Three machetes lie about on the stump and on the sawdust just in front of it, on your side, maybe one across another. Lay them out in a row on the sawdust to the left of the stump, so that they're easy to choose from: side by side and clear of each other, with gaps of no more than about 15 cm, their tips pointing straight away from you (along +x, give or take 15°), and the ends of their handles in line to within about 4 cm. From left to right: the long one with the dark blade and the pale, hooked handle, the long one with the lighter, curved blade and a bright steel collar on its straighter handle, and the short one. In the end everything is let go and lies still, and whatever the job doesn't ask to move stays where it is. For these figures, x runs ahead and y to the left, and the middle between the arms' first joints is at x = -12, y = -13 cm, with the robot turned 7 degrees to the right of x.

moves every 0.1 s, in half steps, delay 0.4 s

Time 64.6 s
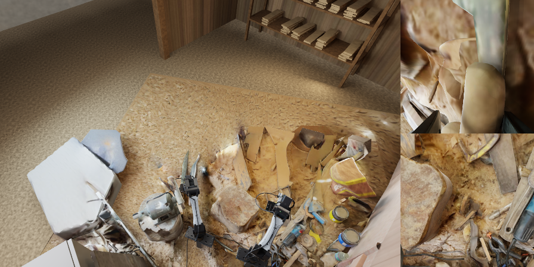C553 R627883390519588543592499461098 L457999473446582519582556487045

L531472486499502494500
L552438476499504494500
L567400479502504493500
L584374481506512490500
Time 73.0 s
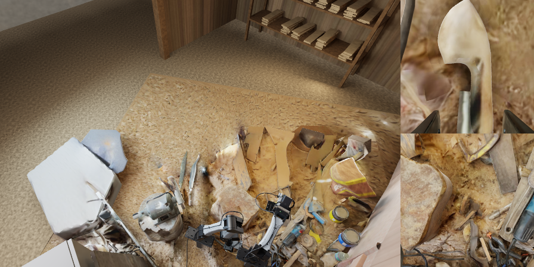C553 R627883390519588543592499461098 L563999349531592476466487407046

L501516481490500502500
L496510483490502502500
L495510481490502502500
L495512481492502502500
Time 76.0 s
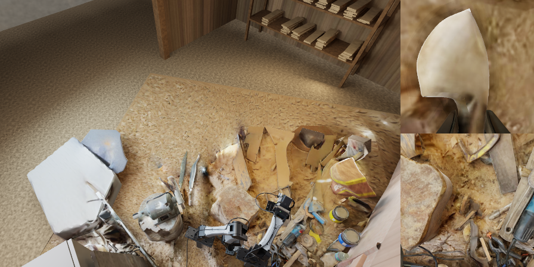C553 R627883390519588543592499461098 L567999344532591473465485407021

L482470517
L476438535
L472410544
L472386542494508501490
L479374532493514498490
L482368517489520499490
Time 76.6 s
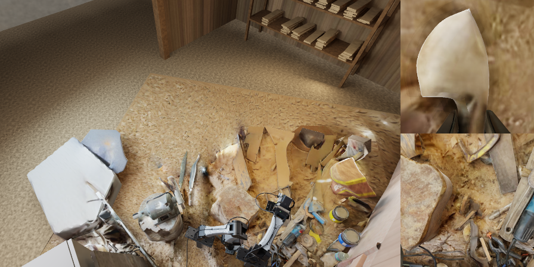C553 R627883390519588543592499461098 L565999347532591475468486406021

L475366508488524501490
L463372499485528508490
L457374494485528514490
L462372495483528513490
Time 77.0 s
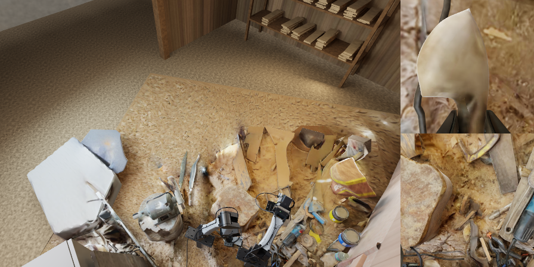C553 R627883390519588543592499461098 L564987358535591480470491405021

L468366498482530511490
L473374517482538509490
L479384532482546509490
L487416545481552505490
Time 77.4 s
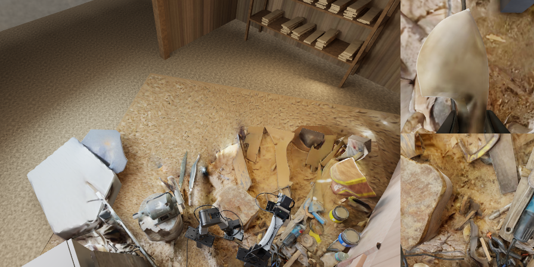C553 R627883390519588543592499461098 L562965365532592479463492408021

L491446544480558503490
L488468519480554501490
L497472519479554497490
L505468528480554493490
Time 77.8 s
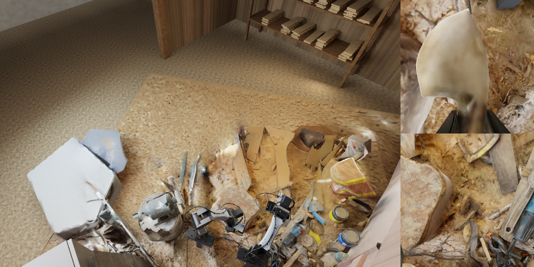C553 R627883390519588543592499461098 L563950378525594475451490414021

L512468530479544491490
L514468531481542490490
L507468521482540492490
L504470517480536495490
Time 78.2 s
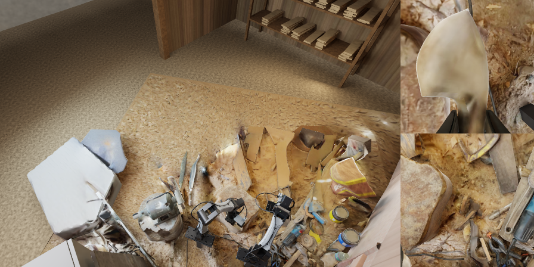C553 R627883390519588543592499461098 L562950386514594469435485425021

L497472503483526496490
L493470496483522496490
L494470491481520499490
L499470494481518499490
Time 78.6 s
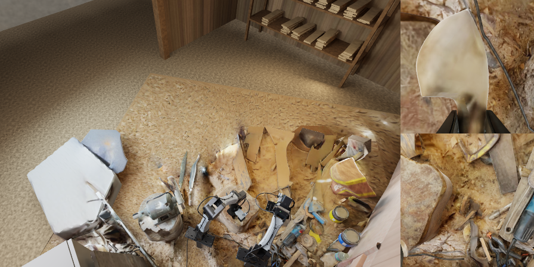C553 R627883390519588543592499461098 L566950398510593466422486439021

L499472496481514497490
L495472489481512499490
L494470485481510499490
L496470484481510499490
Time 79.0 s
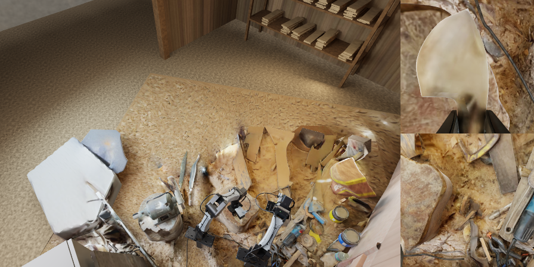C553 R627883390519588543592499461098 L566950401507593465417486446021

L497470486481508499490
L497470486481508499490
L493472481481504499490
L493472473481502499490
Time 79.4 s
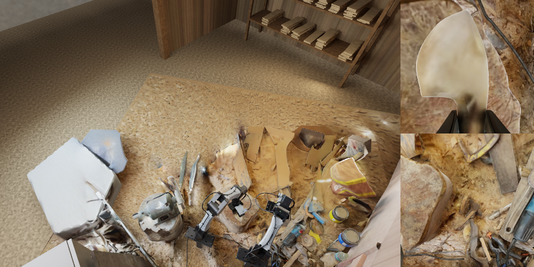C553 R627883390519588543592499461098 L567950404505593465414486451021

L492470469481502499490
L492470469481500499490
L494472468481500499490
L494472468481500499490
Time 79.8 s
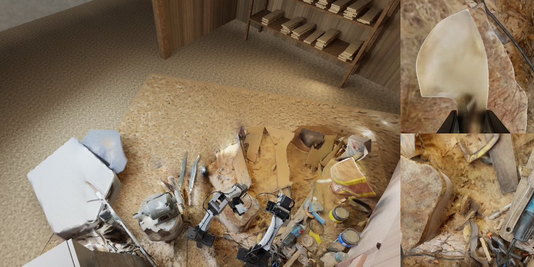C553 R627883390519588543592499461098 L567950407504593465412486454021

L494472468481500499490
L494472468481500499490
L494472468481498499490
L494472468481498499490
L495472470481498499490
L497472472483498498490
L499472473483498498490
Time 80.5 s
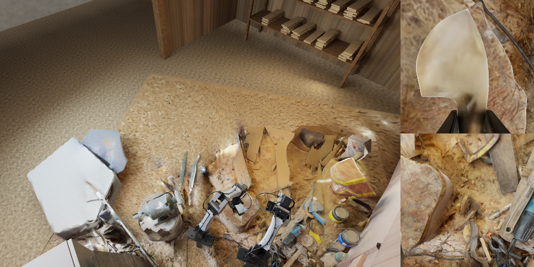C553 R627883390519588543592499461098 L567949406503593464412486455021

L499474473483498498490
L500474475483498496490
L499476473483498496490
L499476473483498498490
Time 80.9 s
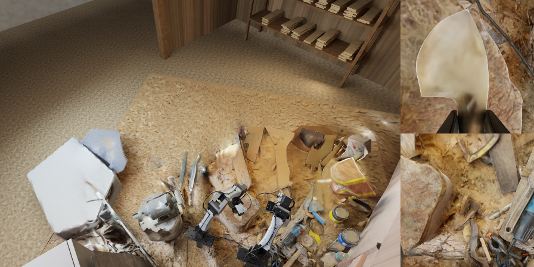C553 R627883390519588543592499461098 L566949406502593464412484455021

L499476473483498498490
L499476473483498498490
L499476473483498498490
L499476473483498498490
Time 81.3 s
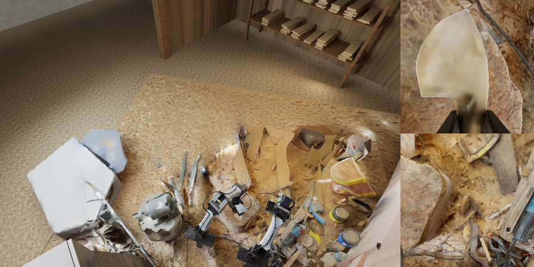C553 R627883390519588543592499461098 L566949406502593463412485455021

L499476473483498498490
L499476473483498498490
L502482477479492497490
L504490483474488496490
L509504496469480493490
L514514505466472494490
L518516508461468491490
L524516506459466492490
L525510502459466492490
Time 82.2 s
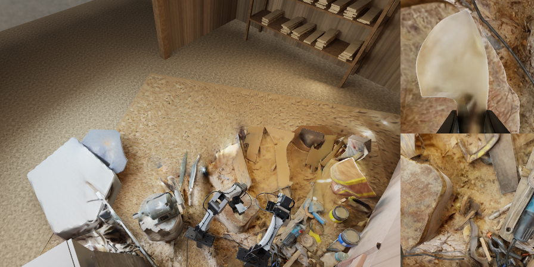C553 R627883390519588543592499461098 L567949407506590456414482452021

L524504498461468491490
L520500491467476492490
L514498484474482494490
L512496481478486495490
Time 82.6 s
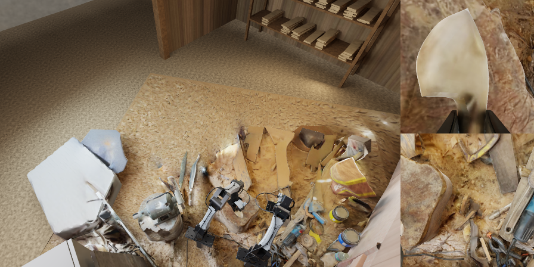C553 R627883390519588543592499461098 L569955411514584447420478444021

L509504479481488497490
L509510479483490496490
L509516479483492498490
L509522479483492498490
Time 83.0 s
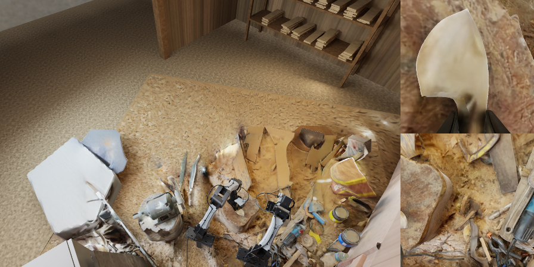C553 R627883390519588543592499461098 L570956413520579443424475439021

L507522480483494498490
L507520478485494498490
L505516478485494500490
L503514479487496499490
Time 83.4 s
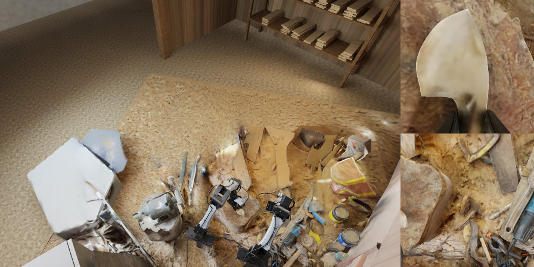C553 R627883390519588543592499461098 L571957413522578442425475438020

L503514479487496499490
L503514479487496499490
L503516479487496499490
L503514479487496499490
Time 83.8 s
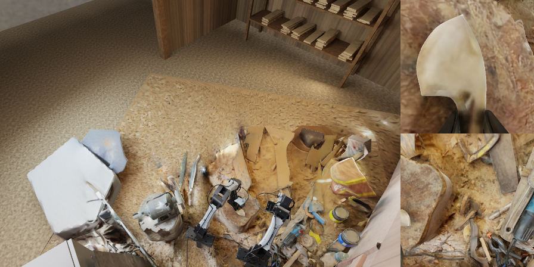C553 R627883390519588543592499461098 L571957413522578441426475438019

L501514481488496501490
L501514481488496501490
L499514482490496501490
L499514482490496501490
L499516482490496501490
L499516482490496501490
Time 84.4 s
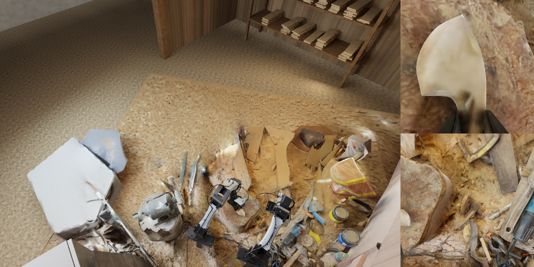C553 R627883390519588543592499461098 L571957413523577441426475438019

L499516482490496501490
L500514484490496501490
L500516484490498501490
L498514484492498502490
L498516484492498502490
L498514484492498502490
L498516484493500504490
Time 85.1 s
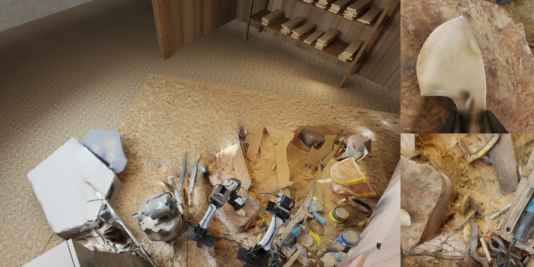C553 R627883390519588543592499461098 L571957412525576440426475437019

L498516484493500504490
L498516484493500504490
L498516484493500504532
L498516484493500504532
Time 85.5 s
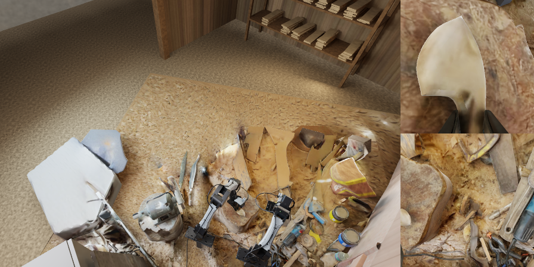C553 R627883390519588543592499461098 L572957412525576440427475437019

L496514484493500504525
L496506493
L496502499
L496502499
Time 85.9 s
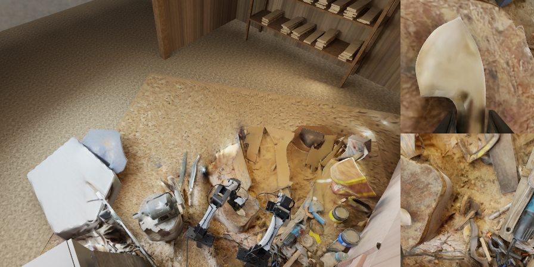C553 R627883390519588543592499461098 L572958411525575438427473438049

L490488511506500507500
L486474524511498510500
L483462529522496515500
L484452533534494520500
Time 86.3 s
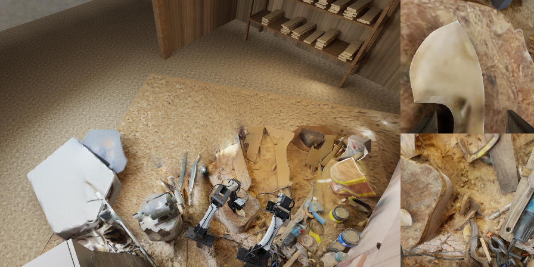C553 R627883390519588543592499461098 L572959411525574437427472438049

L487446528547494523500
L491446521553494524500
L494454516558494524500
L495462520558492524500
L492466527560490524500
